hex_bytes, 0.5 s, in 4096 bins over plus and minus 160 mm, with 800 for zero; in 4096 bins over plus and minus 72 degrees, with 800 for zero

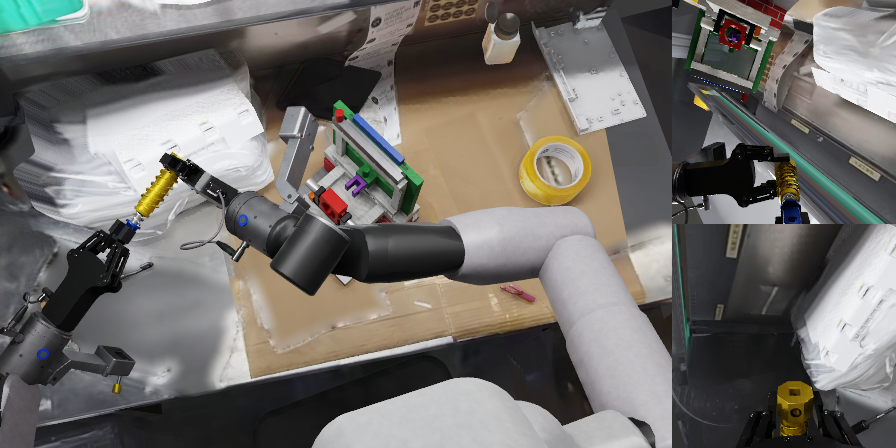R -206 825 339, -71 44 55, 41 89 -18, 32. L -276 835 255, 55 -10 83, -74 40 54, 16. Camera 1099, 0 95 30, 100 0 0

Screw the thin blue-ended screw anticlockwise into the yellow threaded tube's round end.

8007FF800800800800FFF80780681F7FC803196FFF
